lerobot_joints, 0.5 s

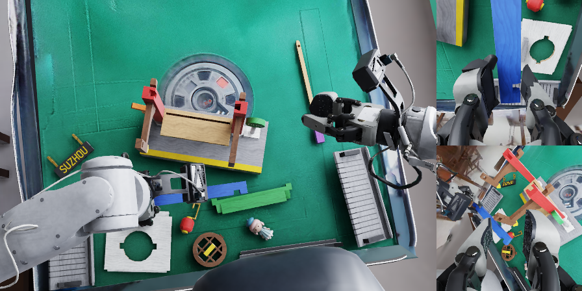R joints -97 18 95 -124 40 -19 20, 384 -144 372, 38 85 -38, 60 -53 -60, 34. L joints 16 -35 -17 -129 12 -21 -86, 288 149 224, 2 -13 -99, -100 1 -3, 23. Camera 216 33 1147, 17 -2 -98, -13 -99 0
{"right_j1.pos": -97.5, "right_j2.pos": 17.8, "right_j3.pos": 95.2, "right_j4.pos": -124.3, "right_j5.pos": 40.4, "right_j6.pos": -19.3, "right_j7.pos": 19.6, "right_grip.pos": 28, "left_j1.pos": 15.6, "left_j2.pos": -35.0, "left_j3.pos": -17.5, "left_j4.pos": -128.6, "left_j5.pos": 12.4, "left_j6.pos": -20.6, "left_j7.pos": -86.5, "left_grip.pos": 19}

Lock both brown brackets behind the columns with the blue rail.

{"right_j1.pos": -136.0, "right_j2.pos": 55.5, "right_j3.pos": 124.5, "right_j4.pos": -88.3, "right_j5.pos": 77.5, "right_j6.pos": -32.7, "right_j7.pos": 51.9, "right_grip.pos": 27, "left_j1.pos": -13.5, "left_j2.pos": -37.5, "left_j3.pos": -8.6, "left_j4.pos": -128.2, "left_j5.pos": 3.0, "left_j6.pos": -30.8, "left_j7.pos": -84.6, "left_grip.pos": 0}
